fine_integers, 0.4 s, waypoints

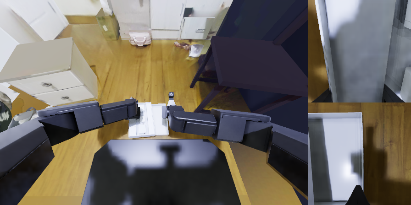R 471 -67 207, 42 0 -91, 0 -100 0, 0. L 458 171 129, -11 13 -98, 12 -98 -14, 45. Base. Camera 217 26 761, 50 0 -86, 0 -100 0
47115,-6748,20696,-30654,19,-6792,0,45821,17126,12946,-29930,-1863,1591,4516,0,0,0

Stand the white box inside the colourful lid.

47099,-6747,20688,-30656,15,-6789,0,47265,10641,13226,-29677,-326,1781,3422,0,0,0
